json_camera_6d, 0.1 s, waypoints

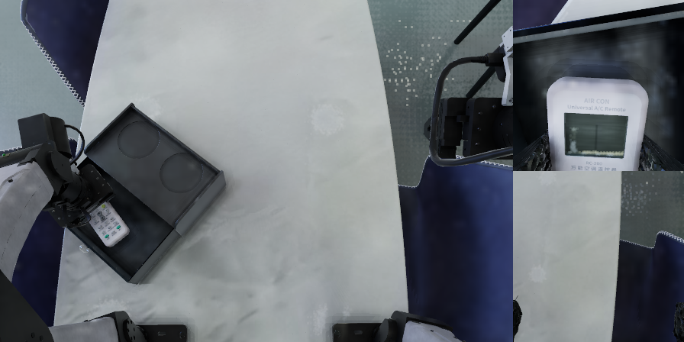R 272 -54 471, -6 -11 99, 100 1 6, 94. L -321 65 708, -11 27 96, 74 -63 26, 50. Camera 725, 1 -35 -94
{"right": {"position": [0.272, -0.054, 0.471], "rotation": [0.016, -0.993, -0.114, 0.998, 0.009, 0.063], "gripper": 0.094}, "left": {"position": [-0.321, 0.065, 0.708], "rotation": [-0.669, -0.732, 0.129, 0.735, -0.626, 0.260], "gripper": 0.050}}

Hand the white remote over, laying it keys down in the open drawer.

{"right": {"position": [0.222, -0.060, 0.483], "rotation": [0.105, -0.994, -0.034, 0.939, 0.088, 0.331], "gripper": 0.094}, "left": {"position": [-0.320, 0.040, 0.642], "rotation": [-0.666, -0.739, 0.104, 0.737, -0.629, 0.247], "gripper": 0.010}}
